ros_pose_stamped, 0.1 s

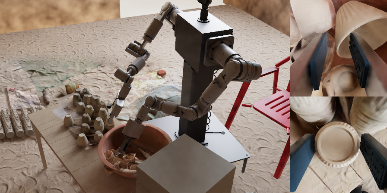R 521 -123 70, 39 -18 -91, -39 -92 1, 48. L 530 166 60, 63 30 -72, -58 -43 -69, 24. Camera 867 1474 1346, -28 -78 -56, -94 34 0
right_pose: {position: {x: 0.5210, y: -0.1227, z: 0.0696}, orientation: {x: 0.957, y: -0.192, z: 0.211, w: 0.050}}
right_gripper: {position: 0.0484}
left_pose: {position: {x: 0.5295, y: 0.1656, z: 0.0605}, orientation: {x: -0.817, y: 0.438, z: -0.224, w: 0.301}}
left_gripper: {position: 0.0235}

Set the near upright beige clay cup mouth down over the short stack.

right_pose: {position: {x: 0.5215, y: -0.1231, z: 0.0639}, orientation: {x: 0.958, y: -0.191, z: 0.209, w: 0.046}}
right_gripper: {position: 0.0342}
left_pose: {position: {x: 0.5302, y: 0.1645, z: 0.0616}, orientation: {x: -0.820, y: 0.432, z: -0.228, w: 0.298}}
left_gripper: {position: 0.0226}
